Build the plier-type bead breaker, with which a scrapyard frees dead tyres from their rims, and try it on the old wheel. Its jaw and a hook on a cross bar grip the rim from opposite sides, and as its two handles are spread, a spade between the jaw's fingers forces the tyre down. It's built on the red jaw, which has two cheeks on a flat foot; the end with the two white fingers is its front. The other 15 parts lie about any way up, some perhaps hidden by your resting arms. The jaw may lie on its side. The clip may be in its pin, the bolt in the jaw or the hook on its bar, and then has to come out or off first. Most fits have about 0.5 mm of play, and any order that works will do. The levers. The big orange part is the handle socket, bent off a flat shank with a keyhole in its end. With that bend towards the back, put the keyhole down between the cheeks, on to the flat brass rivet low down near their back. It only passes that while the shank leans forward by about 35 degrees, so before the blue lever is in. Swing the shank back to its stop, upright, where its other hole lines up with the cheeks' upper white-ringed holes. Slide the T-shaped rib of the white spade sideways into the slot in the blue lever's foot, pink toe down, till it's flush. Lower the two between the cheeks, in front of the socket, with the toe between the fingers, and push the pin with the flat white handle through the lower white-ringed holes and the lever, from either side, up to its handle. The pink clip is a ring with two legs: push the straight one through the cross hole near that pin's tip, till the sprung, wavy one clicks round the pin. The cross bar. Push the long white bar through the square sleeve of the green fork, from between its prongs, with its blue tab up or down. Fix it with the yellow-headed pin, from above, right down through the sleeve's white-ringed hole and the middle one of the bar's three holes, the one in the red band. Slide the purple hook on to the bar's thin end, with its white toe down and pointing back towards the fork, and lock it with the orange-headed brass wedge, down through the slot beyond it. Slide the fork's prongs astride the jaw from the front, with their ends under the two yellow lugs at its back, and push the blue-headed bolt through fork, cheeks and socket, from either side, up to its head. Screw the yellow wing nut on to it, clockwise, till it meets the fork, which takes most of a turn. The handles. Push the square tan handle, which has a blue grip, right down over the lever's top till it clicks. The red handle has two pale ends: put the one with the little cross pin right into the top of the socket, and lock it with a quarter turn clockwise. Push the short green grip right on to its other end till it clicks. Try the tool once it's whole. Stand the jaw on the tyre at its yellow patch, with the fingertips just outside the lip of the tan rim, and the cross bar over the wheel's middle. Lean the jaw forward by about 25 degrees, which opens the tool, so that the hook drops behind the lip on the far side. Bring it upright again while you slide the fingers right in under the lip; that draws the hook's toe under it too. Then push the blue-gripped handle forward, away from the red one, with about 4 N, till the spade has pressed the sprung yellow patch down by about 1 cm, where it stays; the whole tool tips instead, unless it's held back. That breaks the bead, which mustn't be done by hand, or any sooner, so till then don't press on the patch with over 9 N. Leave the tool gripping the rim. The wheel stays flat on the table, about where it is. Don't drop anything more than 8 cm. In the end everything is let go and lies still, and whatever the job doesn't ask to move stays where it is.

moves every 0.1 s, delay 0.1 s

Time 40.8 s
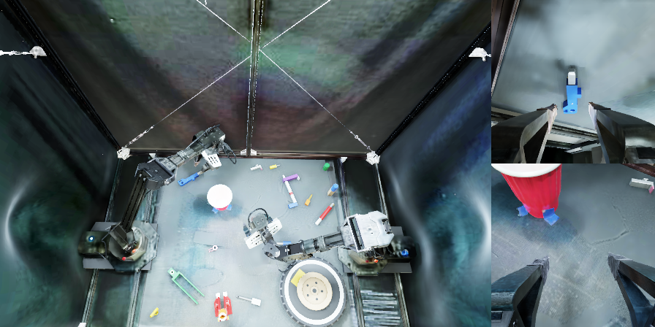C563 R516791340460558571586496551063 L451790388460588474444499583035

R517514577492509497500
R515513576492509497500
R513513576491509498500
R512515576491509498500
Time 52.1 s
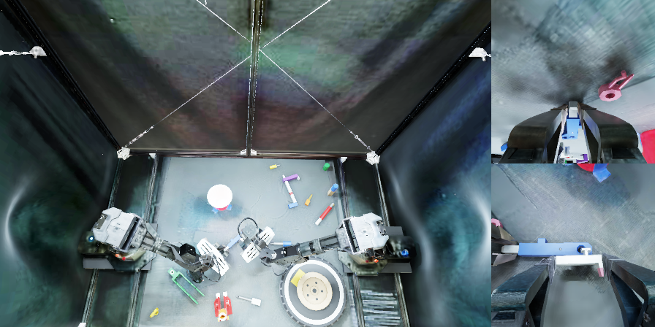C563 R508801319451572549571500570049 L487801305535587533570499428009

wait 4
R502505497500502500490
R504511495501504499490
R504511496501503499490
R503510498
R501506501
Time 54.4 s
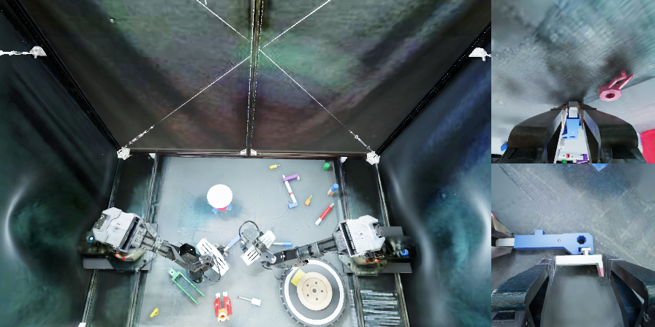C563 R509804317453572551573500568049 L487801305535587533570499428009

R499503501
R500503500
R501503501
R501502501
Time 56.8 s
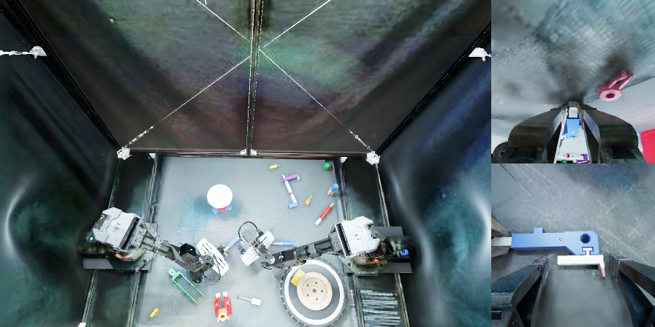C563 R508808317452572551573501568063 L487801305535587533570499428009

R506492494
R512483487
R514477474500496500500
R515477465499493500500
R515483451499488499490
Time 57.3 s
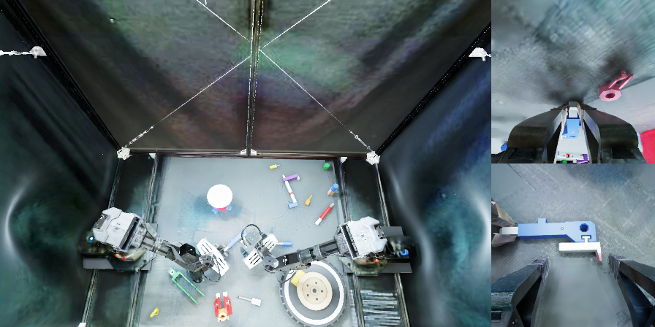C563 R512803311452572549572500570063 L487801305535587533570499428009

R515488438499483499490
R515491428500479499485
R516493424500478499490
R516494423499478499489
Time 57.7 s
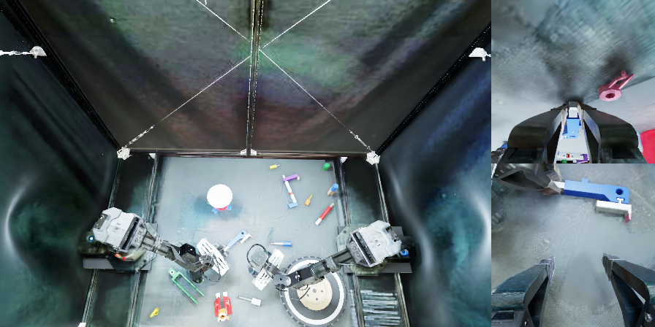C563 R516801289443573538555500583046 L487801305535587533570499428009

R516494423499477499493
R514493429499479499495
R513492433499480500500
R507491453498487501500
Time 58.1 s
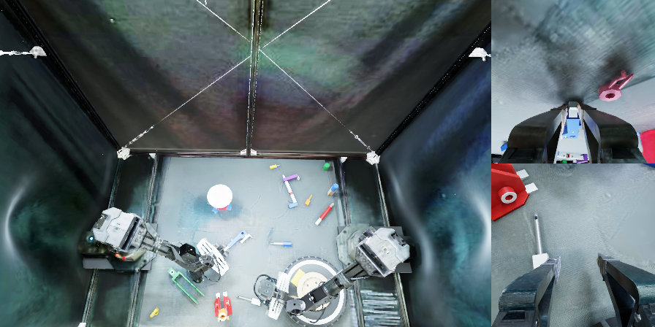C563 R522800265438575522532499595039 L487801305535587533570499428009

R503492470499492501500
R499494486499496501500
R497495493
R498496494
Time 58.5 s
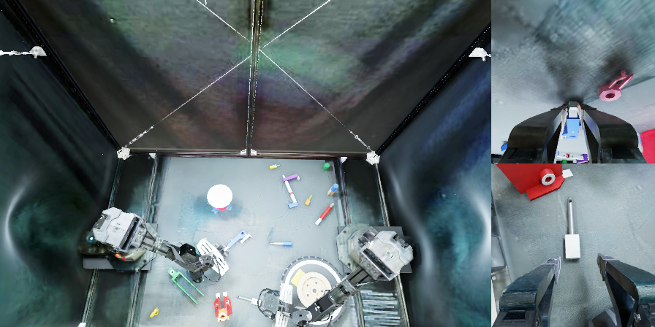C563 R523799259436575518527499596039 L487801305535587533570499428009

R498496495
R498496495
R498496495
R497496496
R499497497
R499498499
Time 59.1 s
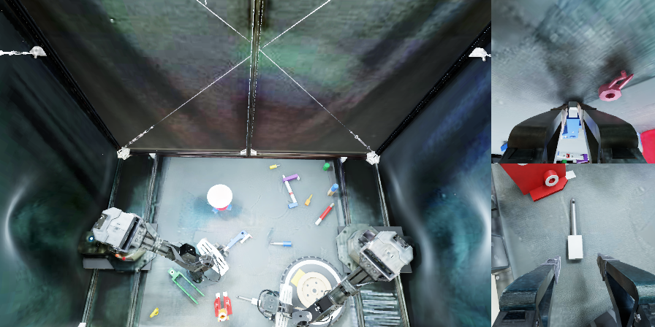C563 R522799258436575517526500597039 L487801305535587533570499428009

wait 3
R493505501
R488514502500500501500
R486521505
R487524508
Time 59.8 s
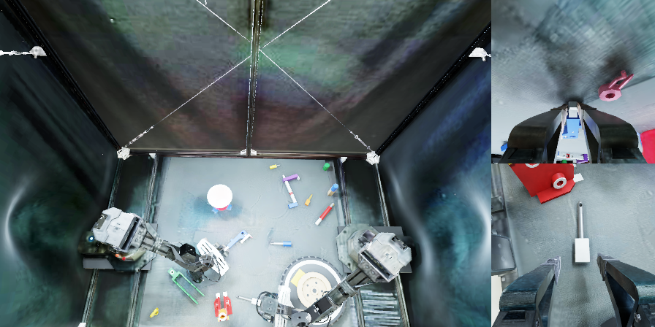C563 R519801256434574515523501597039 L487801305535587533570499428009

R488523509
R489522508
R493517508
R496510507
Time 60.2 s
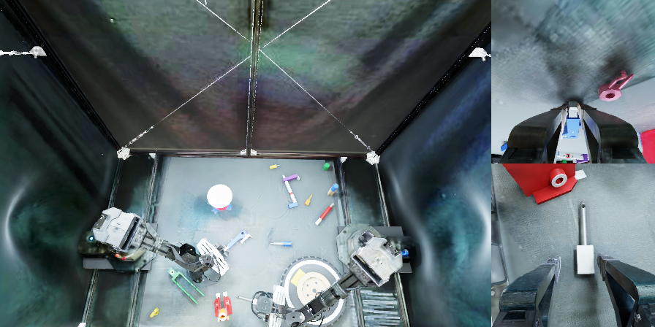C563 R516807257434574515523501597039 L487801305535587533570499428009

R499508507
R499506507
R499506507
R500506508
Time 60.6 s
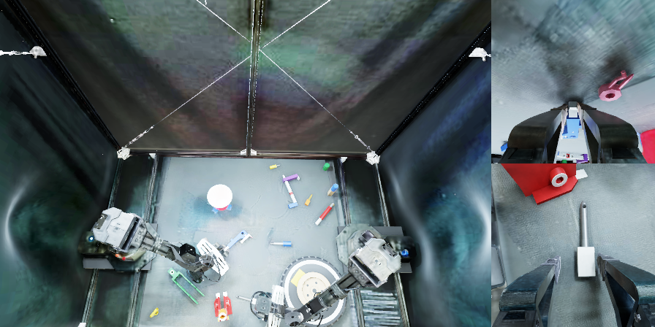C563 R516807258434574516523500597039 L487801305535587533570499428009

R499505506
R500503504
R500502502
hold
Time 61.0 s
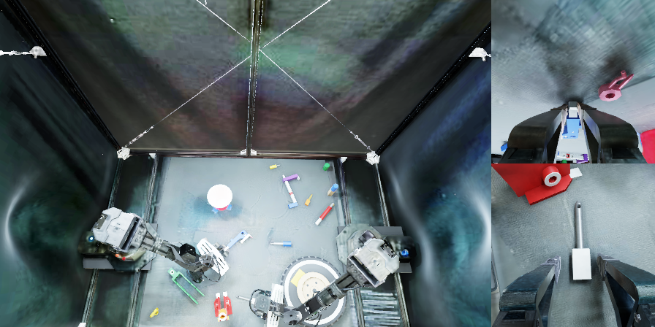C563 R516808259435574516525500597039 L487801305535587533570499428009

hold
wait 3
R500500500500500501462
R501499500500500501462
R501501501501499500476
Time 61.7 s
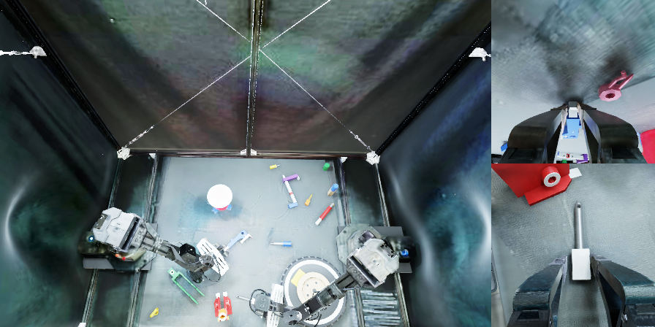C563 R515808259434573516525501597020 L487801305535587533570499428009

R502501500501499500482
R502501500501499500482
R502501501501500499482
hold
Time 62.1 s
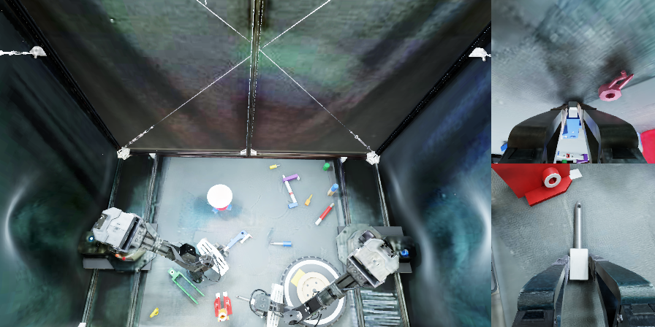C563 R515808259434573516525500597020 L487801305535587533570499428010

hold
hold
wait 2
R497487500503488500490 L500491490489488495491
R493473500506476499490 L499483480478477490491
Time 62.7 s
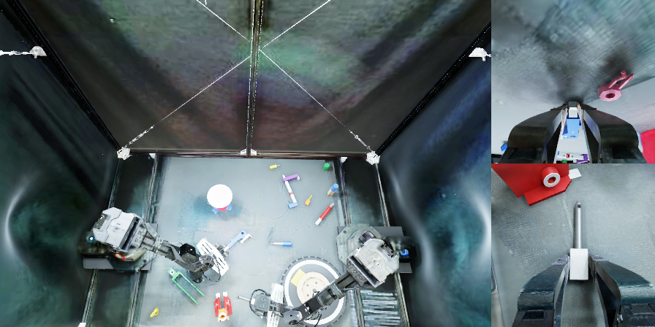C563 R515807259434574513515496599020 L486801304534589530575493435010

R489456502509467502490 L499475472471470486491
R487446505509465506490 L502469468469468484491
R491461504505477505490 L503468467469469484491
R496479502501490503490 L503467466469469483491
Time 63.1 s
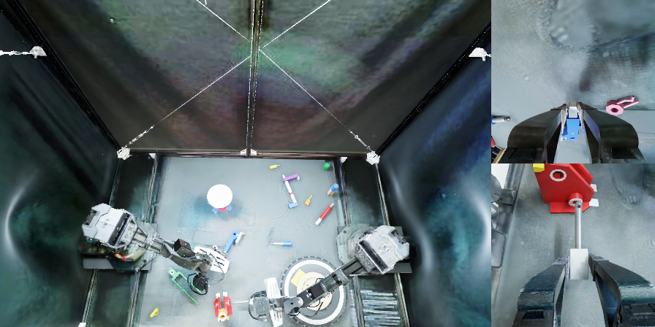C563 R510794261430571497482486597020 L483795298539591515590466473009

R499491500 L503467466469469483491
R499493498 L503466465470470483491
R499494499 L503467467471472484491
R499493499 L503468468473474484491
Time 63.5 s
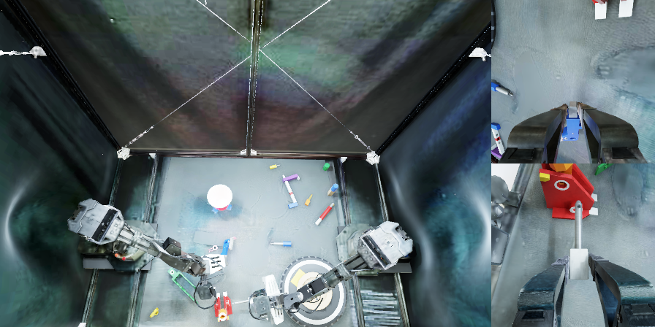C563 R510793261430571496480486597020 L481788289552586501583450526009

R499495499 L503470471475477485491
R499496500 L502472472478480486491
L502473474479481487491
L502474476481482487491
